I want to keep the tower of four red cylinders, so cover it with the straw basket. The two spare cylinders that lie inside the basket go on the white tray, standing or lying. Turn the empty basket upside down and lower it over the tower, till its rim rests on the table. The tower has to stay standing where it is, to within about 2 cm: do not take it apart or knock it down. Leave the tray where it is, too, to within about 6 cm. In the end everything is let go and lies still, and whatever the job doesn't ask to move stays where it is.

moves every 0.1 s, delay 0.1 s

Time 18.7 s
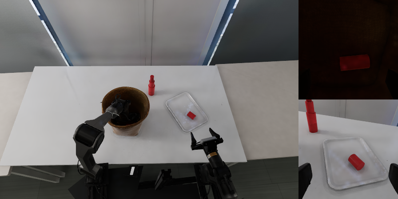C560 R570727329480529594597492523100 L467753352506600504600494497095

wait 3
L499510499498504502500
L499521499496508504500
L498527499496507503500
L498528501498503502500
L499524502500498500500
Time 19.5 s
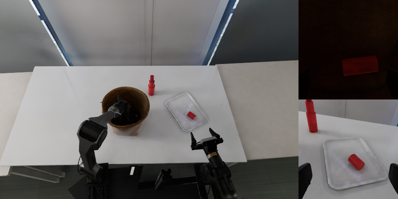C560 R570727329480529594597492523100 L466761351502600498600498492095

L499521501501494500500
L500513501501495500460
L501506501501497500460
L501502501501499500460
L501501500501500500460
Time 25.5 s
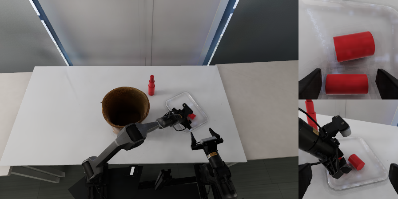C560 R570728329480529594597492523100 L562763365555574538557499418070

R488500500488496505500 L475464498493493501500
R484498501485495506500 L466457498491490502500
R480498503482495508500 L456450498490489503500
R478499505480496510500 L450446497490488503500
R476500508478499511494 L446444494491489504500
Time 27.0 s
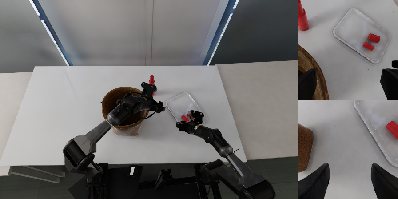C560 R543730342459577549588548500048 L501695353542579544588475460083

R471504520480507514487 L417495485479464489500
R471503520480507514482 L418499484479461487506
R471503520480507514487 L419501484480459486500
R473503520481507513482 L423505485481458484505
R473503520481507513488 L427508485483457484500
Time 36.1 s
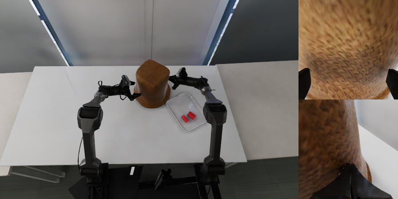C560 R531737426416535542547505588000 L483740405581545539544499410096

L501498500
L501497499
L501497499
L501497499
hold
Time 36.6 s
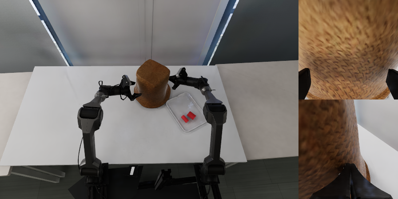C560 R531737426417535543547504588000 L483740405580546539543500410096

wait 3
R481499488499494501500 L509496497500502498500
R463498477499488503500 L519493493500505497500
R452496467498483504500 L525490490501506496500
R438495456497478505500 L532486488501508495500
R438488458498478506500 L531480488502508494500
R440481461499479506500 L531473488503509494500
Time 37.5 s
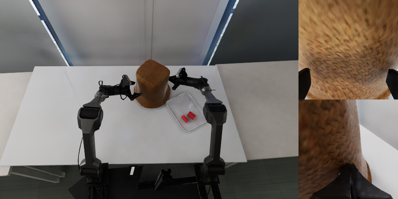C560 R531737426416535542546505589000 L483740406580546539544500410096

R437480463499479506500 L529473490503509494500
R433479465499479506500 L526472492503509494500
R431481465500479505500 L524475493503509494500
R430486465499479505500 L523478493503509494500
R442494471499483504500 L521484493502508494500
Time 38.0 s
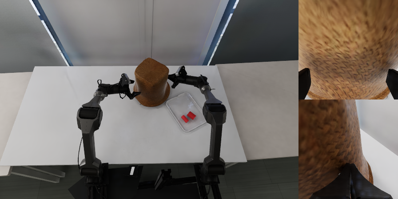C560 R529733427416533542546504589000 L481737407579546540544501410096

R454499477499487503500 L520489494501507495500
R469502485500491502500 L516494495501506496500
R482502494500496501500 L511496497501504496500
R493506499500499500500 L504500498500503498500
R505508505500503499500 L497505500499501499500
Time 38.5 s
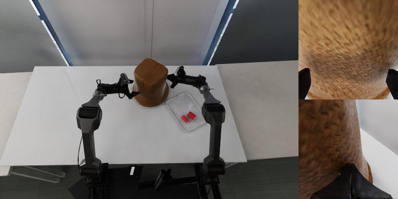C560 R528735428416534542546504589000 L480738408579546540544501410096

R504507505 L498505500
R502506503 L499504500
R499503501 L500503500
R498501500 L500503500
R498500500 L500503500
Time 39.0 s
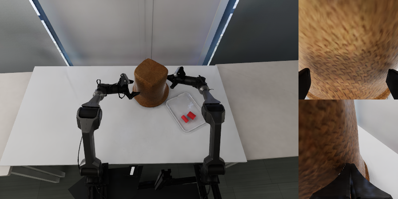C560 R529737428417536543547503588000 L480739407579546539544501410096

R498500500 L500503500
R498500501
hold
L499498501
L500498501
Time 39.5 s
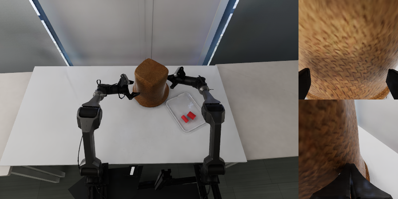C560 R529738428417535543547504588000 L480740407580546538543499410096

R499498500
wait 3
R512499505500500500514 L496500499
R523499510500500500506 L493500498
R536497514500500500535 L477498490
R547496516500500499532 L463497482498500501500
R546489514500501499540 L457489479
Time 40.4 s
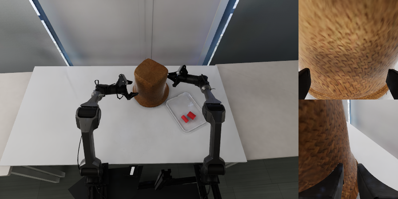C560 R537736434417534544548503588035 L475739405580546538543499410096

R540483511500501499540 L458482479
R530480508500501499540 L469479481
R522480505500501499534 L477479484
R514489502499500499519 L488488489
R508497499499500499507 L495495492
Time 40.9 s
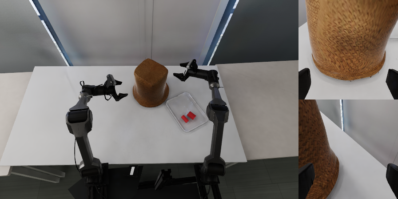C560 R548728439418533547550501586099 L461731400580546538543500410096

R505502498 L499500494
R504504498 L501501495
R504503498 L500501496
R504503498 L500501496
R503503498 L500501497
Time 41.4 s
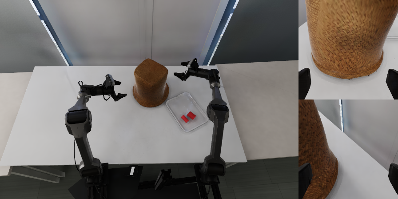C560 R549728439418533547551502586099 L461731399580546538543499410096

R502502499 L500501498
hold
hold
hold
hold
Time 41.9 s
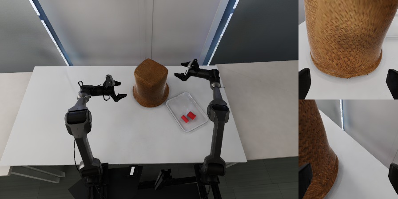C560 R549729438418534547550502586099 L461731398580547537543499410096

hold
hold
hold
hold
hold
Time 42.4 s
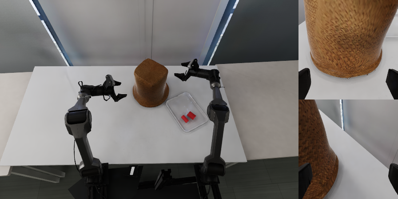C560 R549729438418534547550502586099 L461731398580547537543499410096

hold
hold
hold
hold
hold
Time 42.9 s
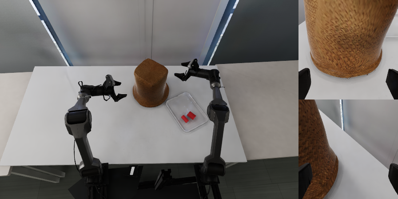C560 R549729438418534547550502586099 L461731398580547537543499410096

done
